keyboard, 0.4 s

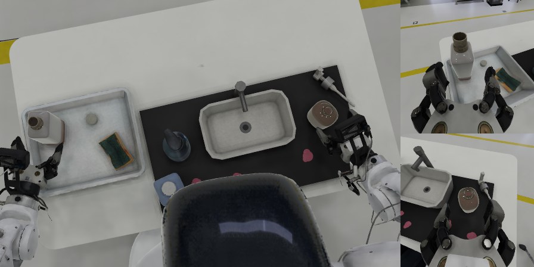R 333 1233 219, -43 45 79, 88 0 48, 83. L -390 1212 160, 11 34 93, 99 -1 -11, 88. Camera 1348, 0 99 15, 100 0 0

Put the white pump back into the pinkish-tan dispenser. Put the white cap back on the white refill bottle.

R> d2 r26 w1 k8 q2 l5 x2 L> d28 f10 s38 k7 q5 l1
